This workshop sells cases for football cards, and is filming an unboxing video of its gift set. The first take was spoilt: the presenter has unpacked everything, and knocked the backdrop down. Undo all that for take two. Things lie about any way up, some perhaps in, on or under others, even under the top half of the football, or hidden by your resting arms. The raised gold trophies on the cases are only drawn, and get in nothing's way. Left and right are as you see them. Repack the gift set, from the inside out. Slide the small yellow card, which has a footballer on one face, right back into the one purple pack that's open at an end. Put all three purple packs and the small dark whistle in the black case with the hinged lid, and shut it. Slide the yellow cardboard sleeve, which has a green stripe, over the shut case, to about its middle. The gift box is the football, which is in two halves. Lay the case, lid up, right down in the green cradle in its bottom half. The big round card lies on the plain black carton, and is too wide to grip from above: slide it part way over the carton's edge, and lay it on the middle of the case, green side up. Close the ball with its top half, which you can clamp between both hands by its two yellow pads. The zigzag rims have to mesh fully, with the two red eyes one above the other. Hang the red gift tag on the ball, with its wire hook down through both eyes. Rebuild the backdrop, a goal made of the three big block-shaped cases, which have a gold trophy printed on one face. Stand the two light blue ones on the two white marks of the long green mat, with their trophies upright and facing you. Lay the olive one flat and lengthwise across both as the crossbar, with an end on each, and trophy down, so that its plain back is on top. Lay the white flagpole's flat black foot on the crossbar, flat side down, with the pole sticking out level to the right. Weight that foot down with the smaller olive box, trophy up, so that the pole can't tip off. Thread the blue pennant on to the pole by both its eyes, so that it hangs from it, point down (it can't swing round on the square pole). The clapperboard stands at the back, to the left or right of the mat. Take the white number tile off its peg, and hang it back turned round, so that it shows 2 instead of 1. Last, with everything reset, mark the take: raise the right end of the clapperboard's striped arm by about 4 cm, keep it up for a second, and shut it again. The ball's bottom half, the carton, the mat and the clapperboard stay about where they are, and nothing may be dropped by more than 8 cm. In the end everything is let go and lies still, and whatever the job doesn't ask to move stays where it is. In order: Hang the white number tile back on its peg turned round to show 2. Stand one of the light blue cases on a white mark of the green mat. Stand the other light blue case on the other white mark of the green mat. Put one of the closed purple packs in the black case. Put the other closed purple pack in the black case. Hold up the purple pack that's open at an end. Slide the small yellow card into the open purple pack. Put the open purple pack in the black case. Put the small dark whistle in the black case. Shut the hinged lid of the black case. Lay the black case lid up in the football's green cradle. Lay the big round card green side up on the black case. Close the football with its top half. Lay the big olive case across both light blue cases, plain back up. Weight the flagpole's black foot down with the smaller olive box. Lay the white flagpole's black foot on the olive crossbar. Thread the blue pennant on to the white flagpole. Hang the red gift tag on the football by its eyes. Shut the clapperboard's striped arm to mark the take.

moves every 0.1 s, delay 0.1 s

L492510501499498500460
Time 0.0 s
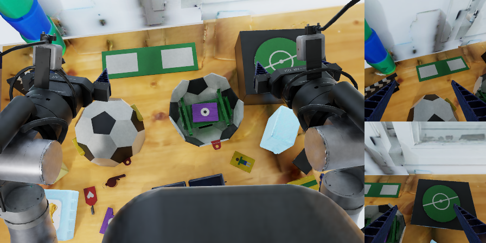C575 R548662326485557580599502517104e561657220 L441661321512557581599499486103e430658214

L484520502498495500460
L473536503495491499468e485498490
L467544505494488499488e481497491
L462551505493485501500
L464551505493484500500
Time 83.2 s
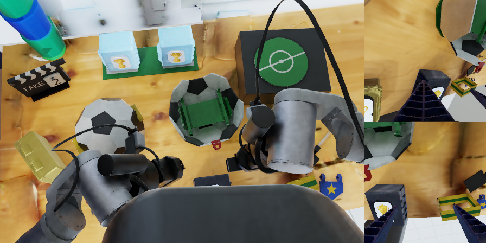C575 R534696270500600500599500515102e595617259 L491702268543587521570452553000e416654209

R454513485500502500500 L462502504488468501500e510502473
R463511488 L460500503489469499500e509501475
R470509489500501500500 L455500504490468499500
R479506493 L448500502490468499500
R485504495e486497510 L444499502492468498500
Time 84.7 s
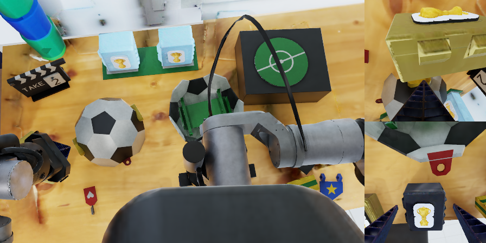C575 R514702264500600500599500513102e577624268 L422707285508594533437479575000e416653196

L502510500
Re500495503 L500504499
Re500495503
hold
hold
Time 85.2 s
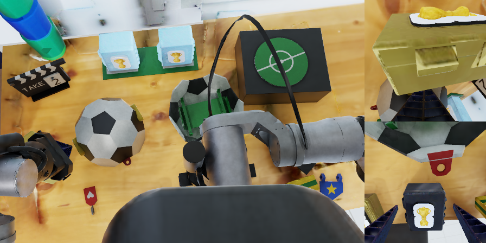C575 R514702264500600500599500513102e576623269 L422709285508594532437479575000e416653196

hold
R500509500
R500518499
R500524497
R499524496
R499519497
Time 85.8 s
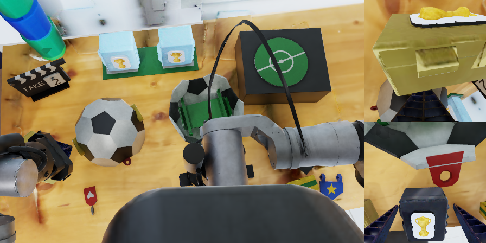C575 R514710264500600501599500512102e576625268 L422709285508594532437479575000e416653196

R499515497
R498508498499499500460
R499503498499499500460
R499501499500500501460
R499501498500500501460
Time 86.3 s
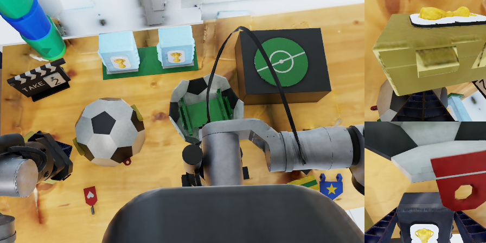C575 R514714264500600500599500513090e575627266 L422709285508594532437479575000e416653196

R499500498500500500460
hold
hold
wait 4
R502488500499499500490
R504476502
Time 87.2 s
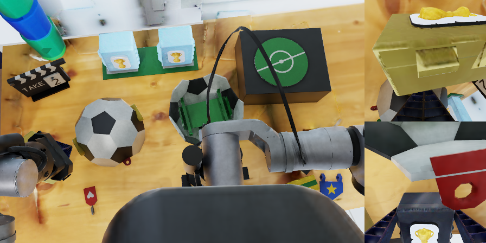C575 R514713262501600499599499513090e577625267 L422709285508594532437479575000e416653196

R518467516499496501490
R532465525498493500490
R542469534499492499490
R542472536499492499490
R543480541500495499490e526479492
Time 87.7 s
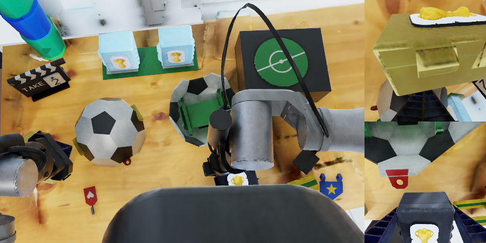C575 R531697273502600494597499526090e588614267 L422709285508594532437479575000e416653196

R541486547501497500490e521485491
R540502543502499501490
R538514541504499502490
R535521522506499502490
R531521509507500503490
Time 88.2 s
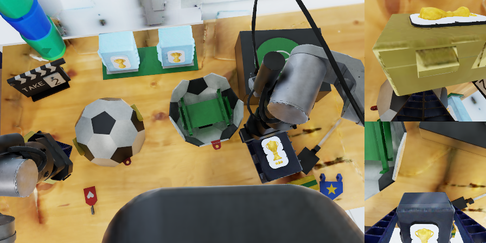C575 R550699293500600501595499531090e597609262 L422709285508594532437479575000e416653196

R519522496504500502490
R511522495
R503518496
R502515498
R500507500
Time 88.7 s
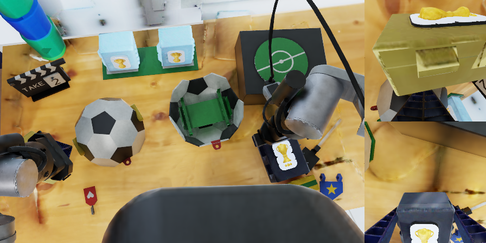C575 R555709291498600504595500531090e602611256 L422709285508594532437479575000e416653196

hold
Re501503497
Re501503497
hold
hold
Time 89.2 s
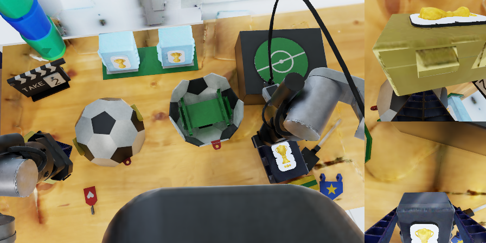C575 R555710291499600504595500531090e602612256 L422709285508594532437479575000e416653196

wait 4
R500502499501499500490
R500505497501498501490
R501504492
R504502490
R504500491
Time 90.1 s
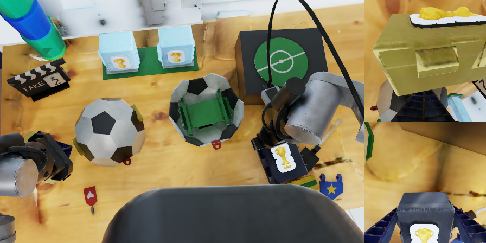C575 R556711289497600505594501533090e603613254 L422709285508594532437479575000e416653196

R503500491
R504501491
R504501491
R502501494
R501500498
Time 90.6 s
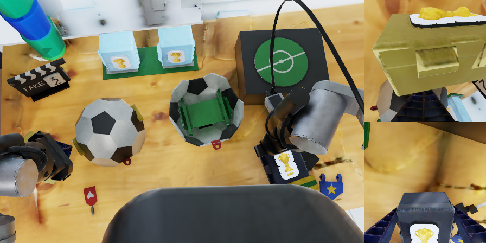C575 R557711285497600505594501533090e605612252 L422709285508594532437479575000e416653196

hold
hold
R503501493499500499490
R505501487498500498490
R507502483497500498490
R507502483
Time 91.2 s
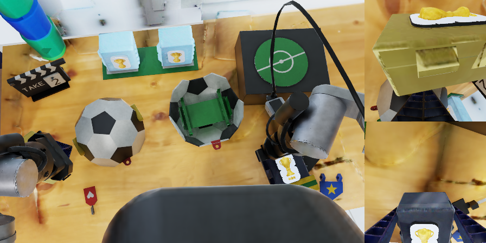C575 R558712282499600503594500533090e606611251 L422709285508594532437479575000e416653196

R507501483498501499490
R506501482
R506501483
R506501482
R504500484
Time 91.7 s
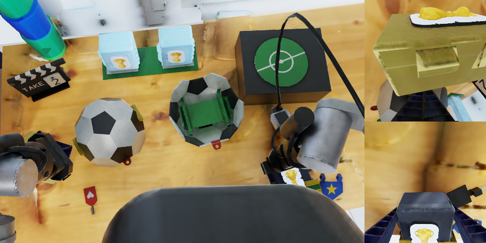C575 R561712274500600502595500532090e608610248 L422709285508594532437479575000e416653196

R504500486
R503501492
R501501496
hold
hold
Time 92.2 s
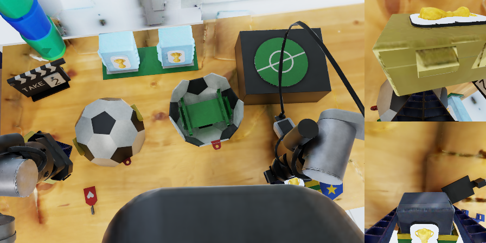C575 R562712270500600501595500532090e610609245 L422709285508594532437479575000e416653196

R502500497499502500490
R504500494499504500490
R506500493499505500490
R505500494500505500490
R503500497
hold
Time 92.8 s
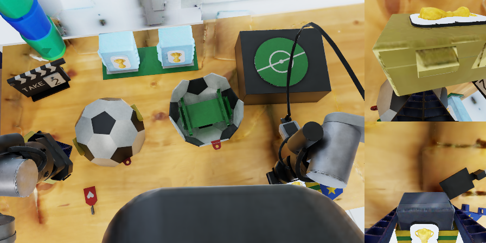C575 R564712268500600500597500526090e611607244 L422709285508594532437479575000e416653196

hold
hold
R499486502500501500490
R498473503500502500490
R489464516500514501490
R481462525499526501490
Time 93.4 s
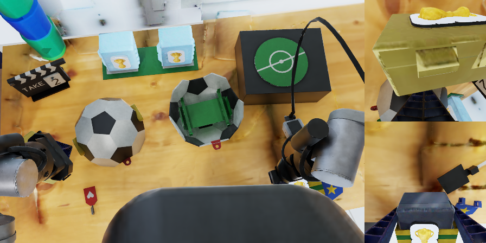C575 R563704269500600499599500516090e611605246 L422709285508594532437479575000e416653196

R476465534500529501490
R474470535500530501490
R472470537500531502490
R470467539500531502490
R466469542500531502490e475510527
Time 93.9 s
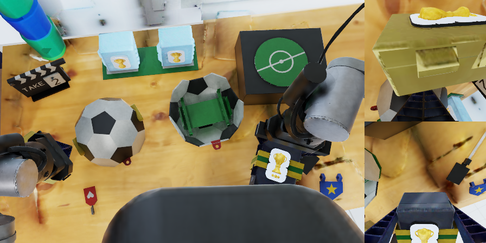C575 R550687285497600498591501459090e604604256 L422709285508594532437479575000e416653196

R462471543500530502490e470511529
R457478541499531502490
R454484540499531501490
R456493534499531500490
R461498530499530498490
